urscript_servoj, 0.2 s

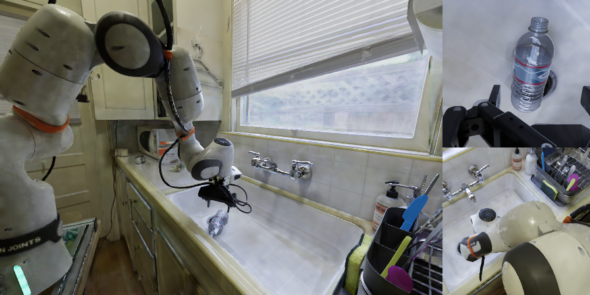R joints -28 37 33 -128 -6 168 -45, 553 125 148, 10 31 -95, -75 64 13, 84. Camera 240 -533 566, 44 88 -18, 90 -44 0
servoj([-0.4855, 0.6501, 0.5813, -2.2406, -0.1021, 2.9290, -0.7770])
rq_move(0)

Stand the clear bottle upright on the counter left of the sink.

servoj([-0.5397, 0.7866, 0.6224, -2.1578, -0.0797, 2.9207, -0.8061])
rq_move(1)
